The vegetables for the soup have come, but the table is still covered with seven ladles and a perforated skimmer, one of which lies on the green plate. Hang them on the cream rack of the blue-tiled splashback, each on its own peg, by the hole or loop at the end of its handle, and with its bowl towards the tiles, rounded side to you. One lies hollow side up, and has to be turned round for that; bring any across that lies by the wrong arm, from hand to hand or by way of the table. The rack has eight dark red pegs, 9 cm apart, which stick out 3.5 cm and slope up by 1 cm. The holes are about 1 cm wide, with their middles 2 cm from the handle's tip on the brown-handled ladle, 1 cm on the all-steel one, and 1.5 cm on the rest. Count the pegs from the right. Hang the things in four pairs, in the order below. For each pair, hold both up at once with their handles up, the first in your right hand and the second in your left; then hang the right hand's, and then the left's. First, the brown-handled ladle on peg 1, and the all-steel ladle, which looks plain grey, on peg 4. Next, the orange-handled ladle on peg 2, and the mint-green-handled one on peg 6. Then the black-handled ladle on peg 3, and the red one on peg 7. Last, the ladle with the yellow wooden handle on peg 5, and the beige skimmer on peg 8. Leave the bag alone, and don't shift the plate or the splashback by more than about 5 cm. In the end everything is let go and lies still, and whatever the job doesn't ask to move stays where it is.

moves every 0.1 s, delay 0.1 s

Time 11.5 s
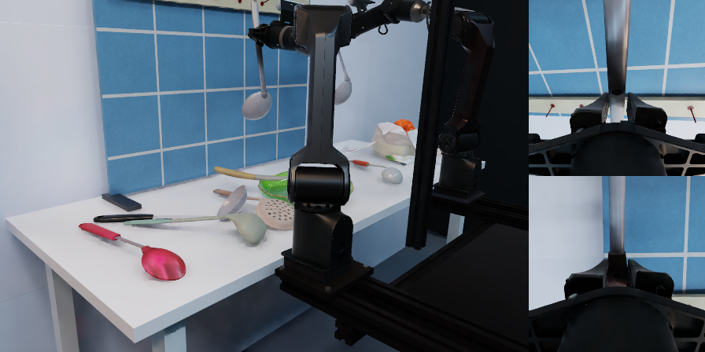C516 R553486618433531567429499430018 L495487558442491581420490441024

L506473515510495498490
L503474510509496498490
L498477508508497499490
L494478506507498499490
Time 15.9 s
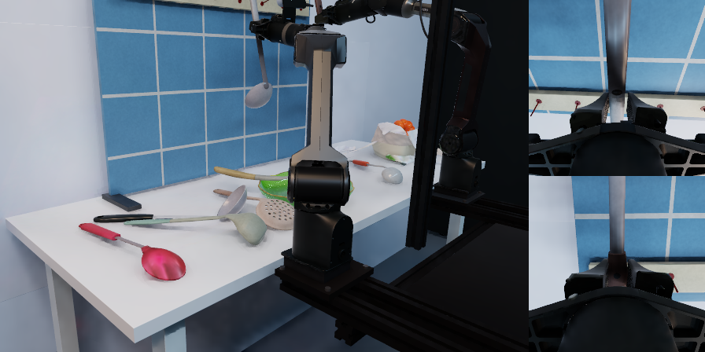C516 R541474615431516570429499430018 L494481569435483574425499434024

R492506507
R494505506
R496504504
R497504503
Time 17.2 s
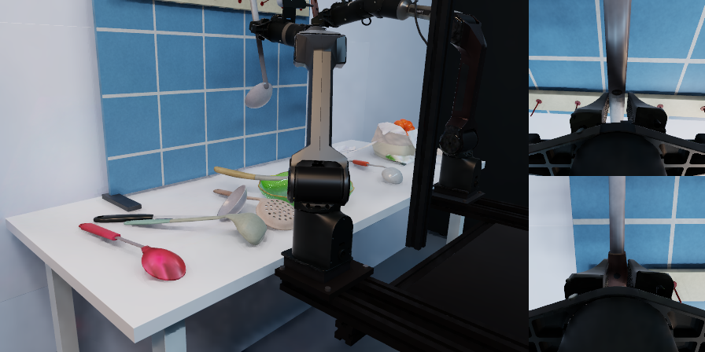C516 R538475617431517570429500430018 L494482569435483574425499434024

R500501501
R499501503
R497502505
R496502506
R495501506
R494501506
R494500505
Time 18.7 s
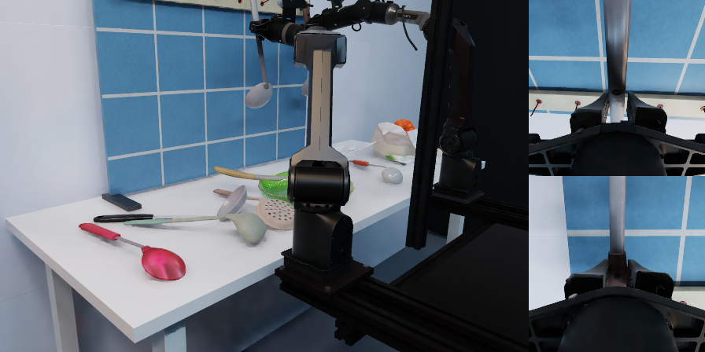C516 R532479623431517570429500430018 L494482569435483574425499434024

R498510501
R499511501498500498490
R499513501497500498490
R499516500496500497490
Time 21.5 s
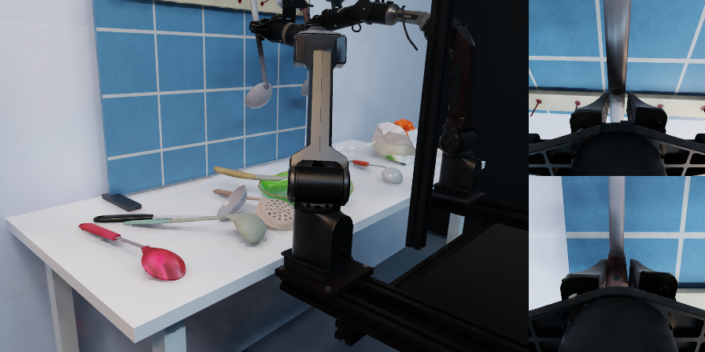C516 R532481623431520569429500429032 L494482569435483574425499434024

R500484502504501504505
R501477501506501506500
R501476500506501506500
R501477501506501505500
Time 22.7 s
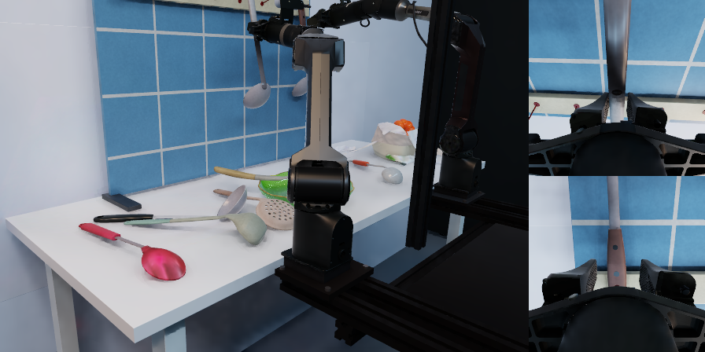C516 R538476617431516570429500430046 L492482571435483574425500434024

R503503499 L492504507
R502503500 L491504508
R502503500 L490505509
R503502500 L490506509
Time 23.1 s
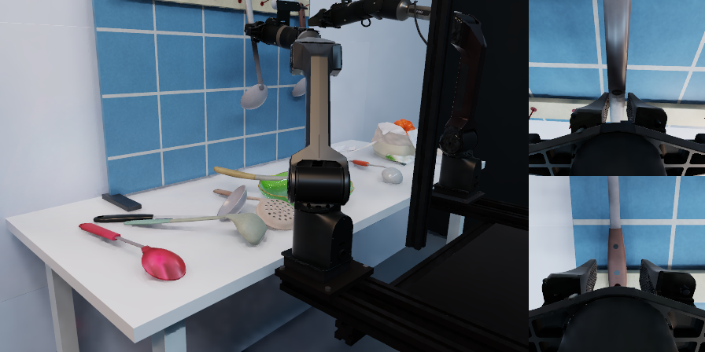C516 R538476617431516570429500430046 L490483573435483574425500434024

R502502500 L493509507498500500490
R502501499 L495510504497500500490
R501500499 L497510503496501500490
L498510502496501500490
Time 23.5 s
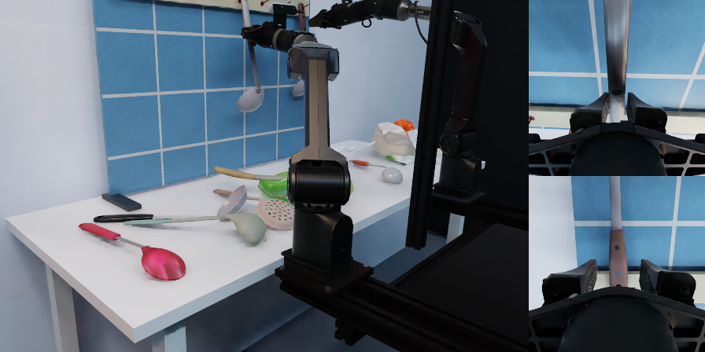C516 R539476617431517570429500430046 L488485575435484574425499434024

L498513502496501500490
L499515502495500499490
L499515502496500499490
L499514502496500499490
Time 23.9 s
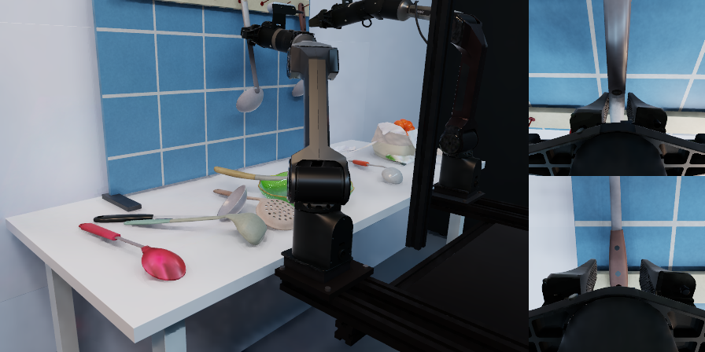C516 R539476617431517570429500430046 L488485575435484575425498434024

L499514502496500499490
L499515502496500499490
L499514502496500499490
L500514503497500499490
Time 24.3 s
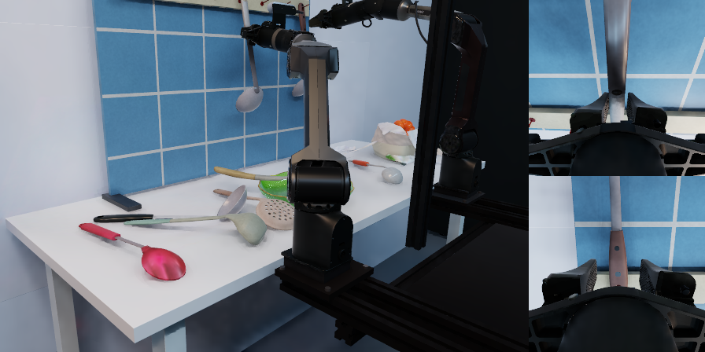C516 R539476617431517570429500430046 L487485574435484575425497434024

L500514503497500498490
L500513503
L499513503
L499512503
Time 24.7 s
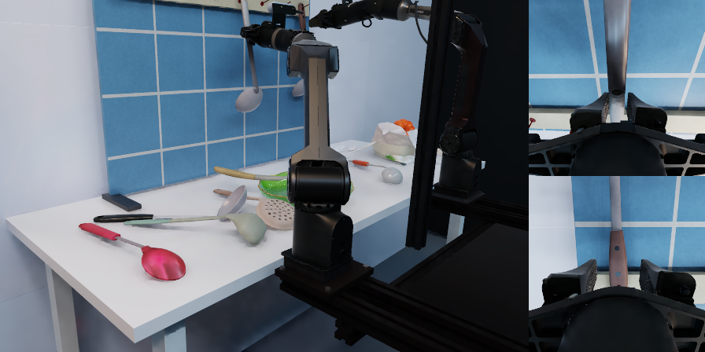C516 R539476617431517570429500430046 L487485574435485575425496434024

L500511503
L500511503
L500511503
L499511503
L499511504
L499511504
L500511503
L500510503
L500510503
L499510503
L500509503
L500509503
L500510503
L500510503
L500509503
L500509503
L500510503
R502507500498500499500 L499501503502501499490
R504513499497501498500 L500493503505501499490
R509527497493501495500 L500494503504501499523
R513540496489502493500 L500494502503500500523
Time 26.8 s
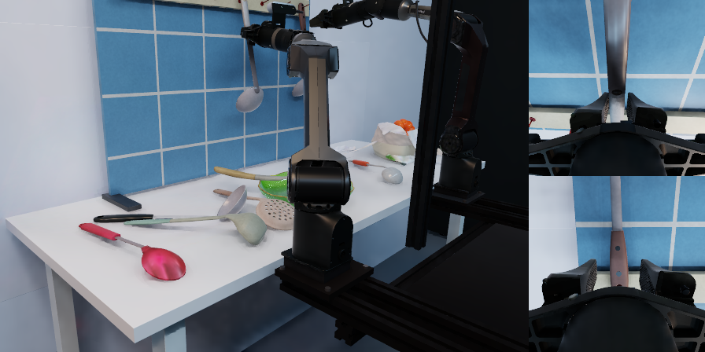C516 R540477616431518570428500430046 L487485574436485575424498435026

R512541497489502493500 L500494501502500500519
R513543497488503493500 L503482495504500502500
R515545496488503492500 L505471491505500503500
R517548495487503492500 L507468489506500504500
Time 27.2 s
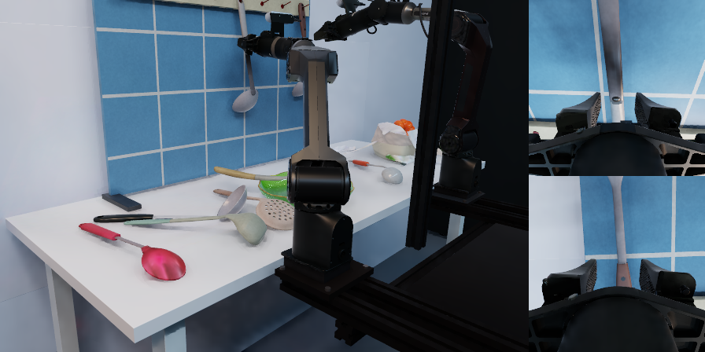C516 R544488615434531569427496432046 L487493577435490576424498435046

R513538496490503493500 L506467488506500504500
R513538496490503493500 L509465485506500504500
R515540496489503493500 L510462481506500504500
R517546495487504492500 L512460478507499504500
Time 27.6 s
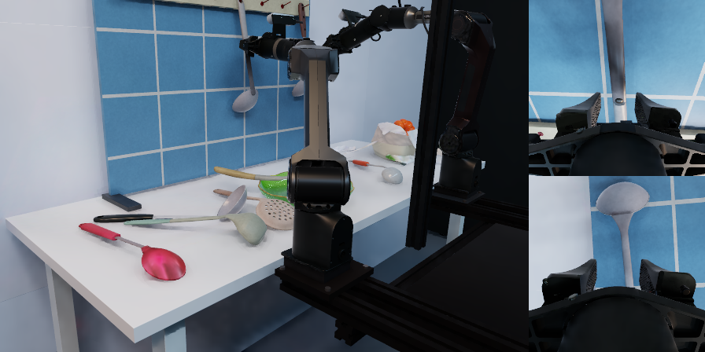C516 R549500613439543567424494435046 L489494576436491576424498436046

R513537496490503493500 L509461480507499504500
R513538495489503493500 L507463479506500504500
R515540495489504493500 L505466477505501504500
R518546494487504492500 L505468475504501505500
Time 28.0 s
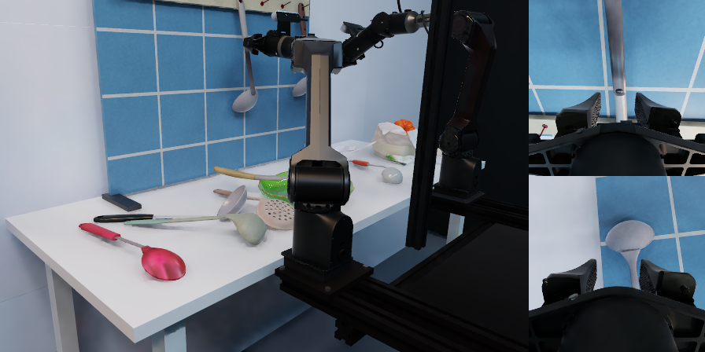C516 R553511611444555563422492438046 L492493573436492577423497436046

R514537496490503493500 L505467479505501505500
R514537495490504493500 L501471478503503504500
R515541495489504492500 L497476476502504504500
R518548494486505491500 L494480474500505504500
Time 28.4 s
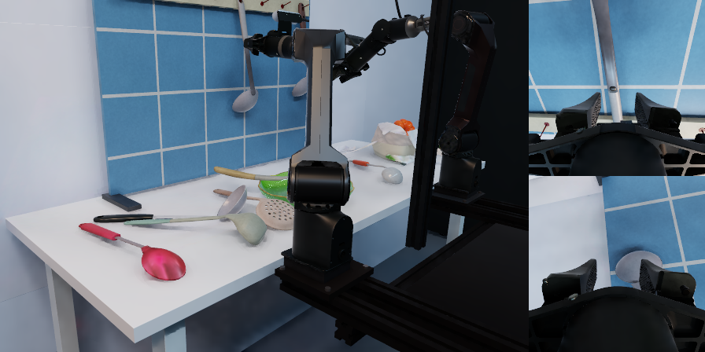C516 R557521610450564558419491442046 L492494567437495578423495437046

R519552493485505490500 L490485472500506503500
R519554493484505490500 L489489470499507502500
R519552493485505490500 L489490471499508501500
R519550493485505490505 L489493470498508500500
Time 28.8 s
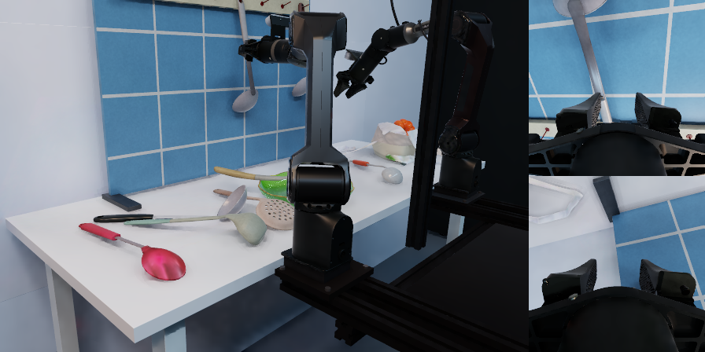C516 R563534608459576551415489448046 L489500559442502581419491442046

R518548493486505490505 L488495469498508499500
R518548493485505489500 L488497468498508498500
R514537494489504492500 L493489477500506500500
R514536493489504492500 L493490478500505499500
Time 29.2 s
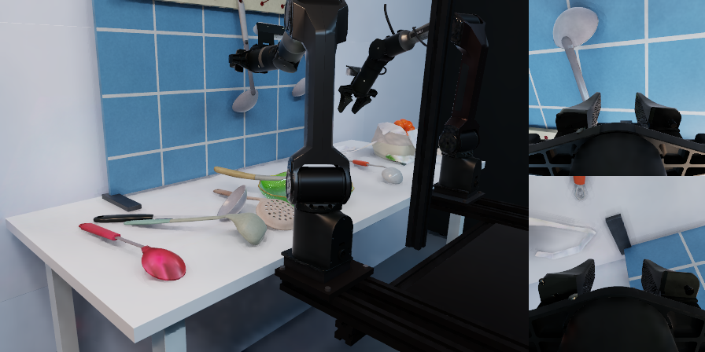C516 R568546606469585542412490454051 L484508549448513584415492448046

R515537493489504492500 L492492475499505498500
R517542492487504490500 L489498470498505496500
R516536493489503491500 L491493476500504498500
R516536492488504491500 L491494477499503498500
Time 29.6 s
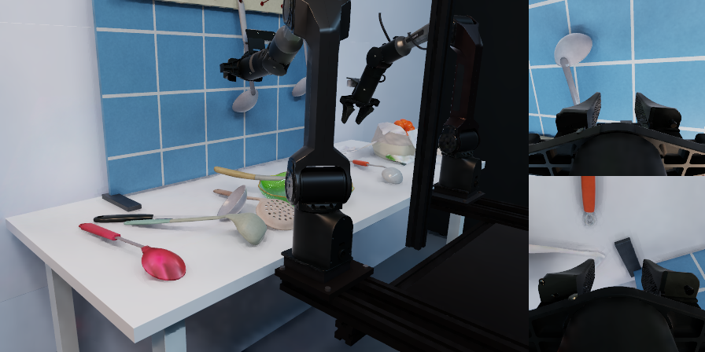C516 R571555605476591534410492458051 L480515541452522585413495451046

R517538492487505491500 L490496476498503497500
R518542491486505490500 L488501472497503495500
R515534492489504492500 L491495479499502497500
R514531492490503492500 L491495479499501497500
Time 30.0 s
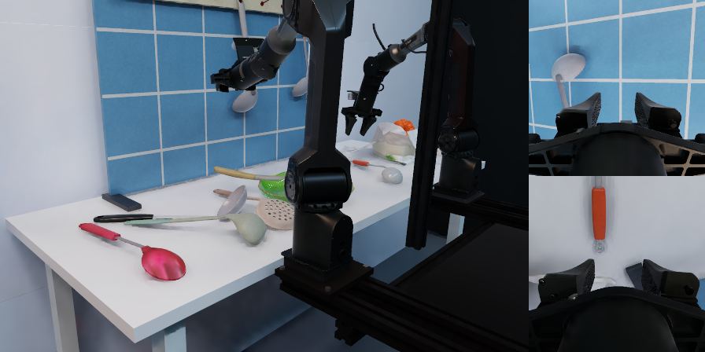C516 R575565603484596524407494463051 L476522532455533583412500452046

R515530492490503492500 L490497476498501496500
R516533491489504491500 L487501473497500494500
R514529492490503492500 L486504471496499493500
R512523493492503493500 L486506471495498493500
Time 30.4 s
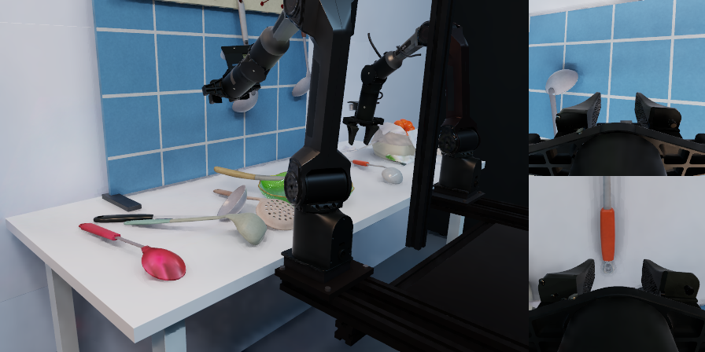C516 R578573602491598515406497467051 L472529524458543580413507451046

R510517495494502495500 L487503475496498494500
R507511496496501496500 L487503475495497494500
R505507497498500497500 L486504474494497494500
R504506498498500497500 L487501477495497495500
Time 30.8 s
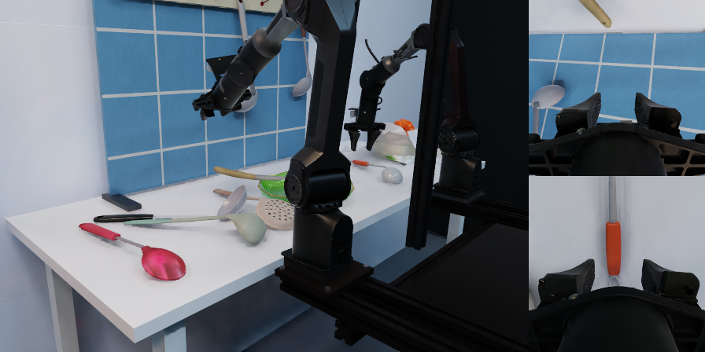C516 R580576601495599511405499468051 L468537514461555574417514446046

R504505498 L486503477494496495500
R503505498 L485505475494495494500
R504506497 L486501480495496496500
R503505497 L485504478494495495500
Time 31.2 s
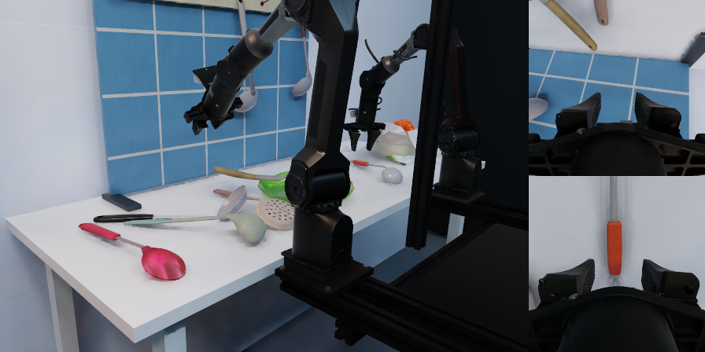C516 R581577601496599511405499469051 L465544505464566566423518439046

R502503498 L484507476492494493500
R501502498 L486503482494496496500
R500502498 L484506481493495495500
L481507479492494494500
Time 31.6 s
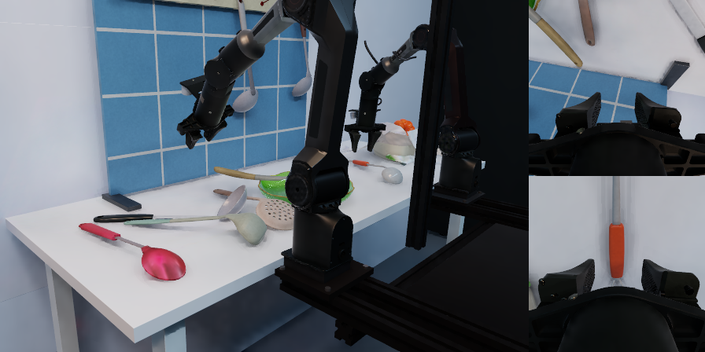C516 R581577601497599510405500469051 L462551497468576557430522432046

L478511475490491492500
L477511473489491492500
L476511474489490493500
L476511474489490493500
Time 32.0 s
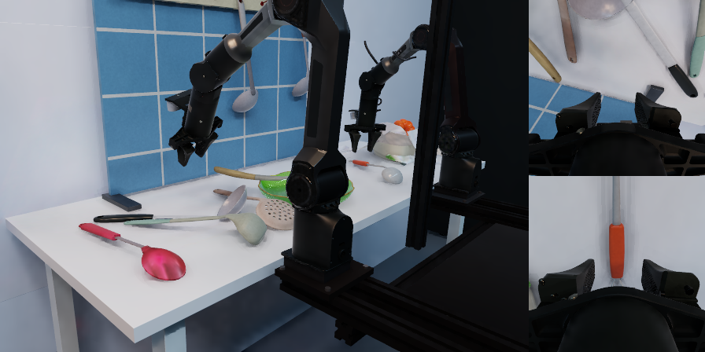C516 R581577601497599510405500469051 L458559488475586544442522422046

L476510474488490493500
L476510473488491493500
L475510473487491493500
L475510474487490494500
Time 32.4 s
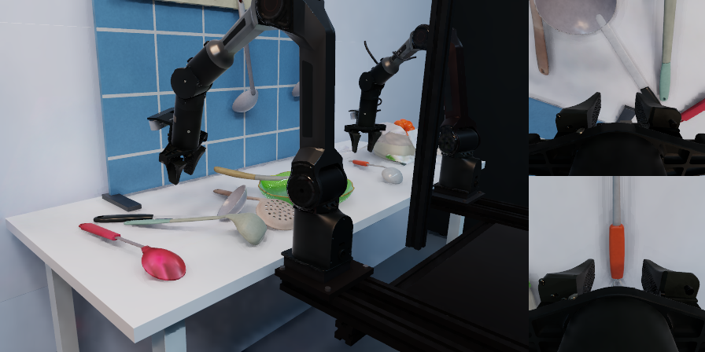C516 R581578600497599510405500469051 L454568478483595528455518412046

L479502483491494498500
L480501484492495499500
L480499486493495499500
L479500485493495499500
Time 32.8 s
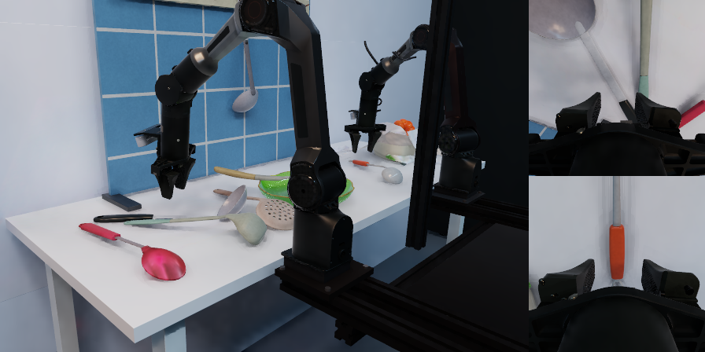C516 R581578600497599510405500469051 L451574472491598516466512407046

L481497488494497501500
L482495491495498502500
L483494492495499502500
L482493493495499503500
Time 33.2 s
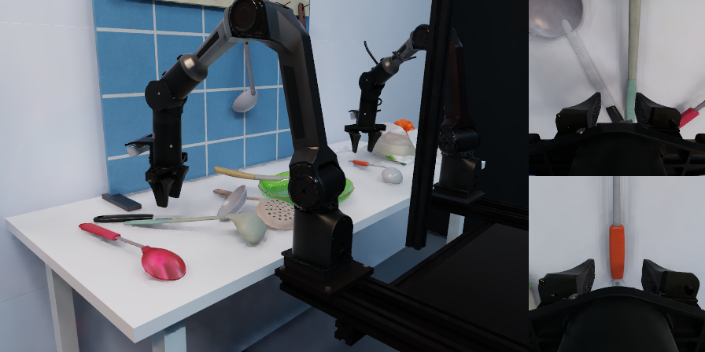C516 R581578600497599510405500469051 L449577468496599509472508404046

L483493493496499503500
L483492493496499503500
L483491495497499504500
L483491496497500504500
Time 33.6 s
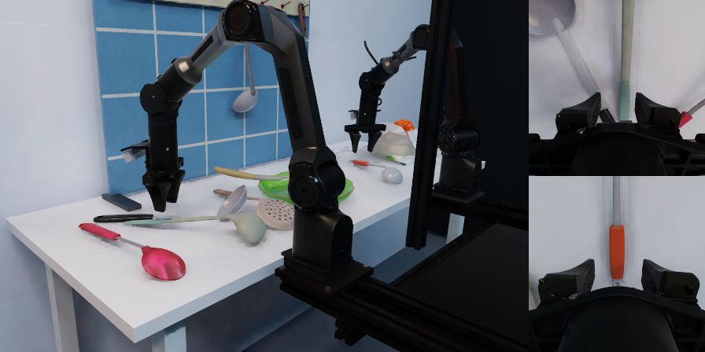C516 R581578600497599510405500469051 L449579465499600505475504403046

L483491496497500504500
L484490497498500504500
L485489498499501505500
L485488499499502505500
